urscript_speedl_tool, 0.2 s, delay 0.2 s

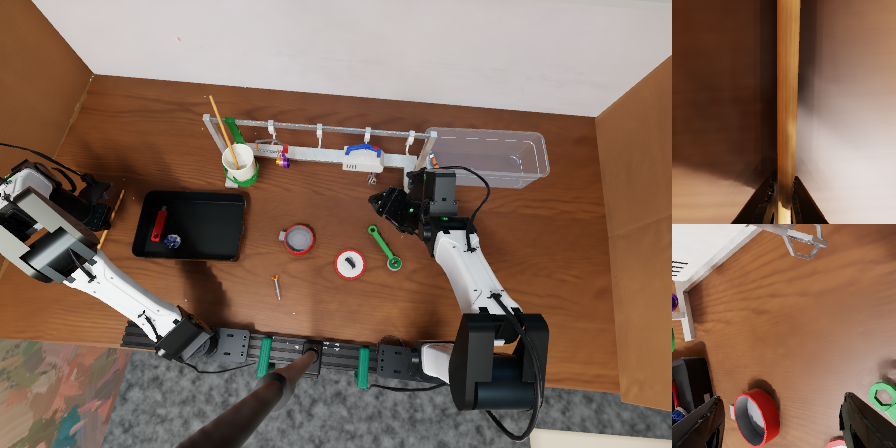R 112 738 317, -54 69 49, 68 69 -23, 52. L -606 856 306, 1 100 0, 99 -1 -16, 6. Camera 871, 1 94 34, 100 -1 0

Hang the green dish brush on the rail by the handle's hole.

speedl(in_tool([-0.068, 0.033, -0.008, -0.76, -0.89, -0.93]), a=5) # right
rq_move(115) # right
speedl(in_tool([0.000, 0.000, 0.000, 0.00, 0.00, 0.00]), a=5) # left
rq_move(255) # left
